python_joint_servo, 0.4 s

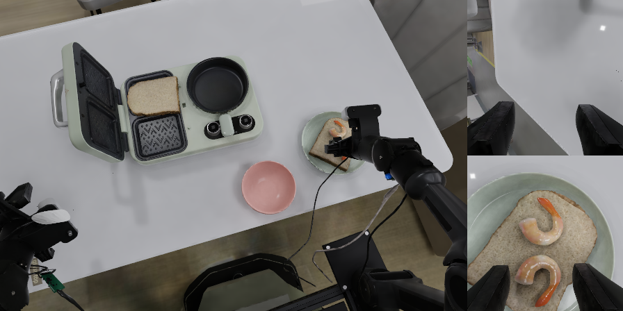R joints -9 86 -43 4 25 -4, 325 -348 62, 42 -7 -90, -16 -99 0, 49. L joints 11 65 -41 -7 20 98, 326 338 196, 77 11 -63, -63 -6 -77, 49. Camera 146 -15 763, 30 -7 -95, -25 -97 -1
right.servo_j([-0.164, 1.509, -0.752, 0.070, 0.428, -0.075])
right.gripper.move(0.049)
left.servo_j([0.199, 1.129, -0.714, -0.125, 0.348, 1.714])
left.gripper.move(0.049)

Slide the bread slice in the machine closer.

right.servo_j([-0.188, 1.297, -0.735, 0.080, 0.401, -0.083])
right.gripper.move(0.050)
left.servo_j([0.060, 1.261, -1.044, -0.036, 0.542, 1.359])
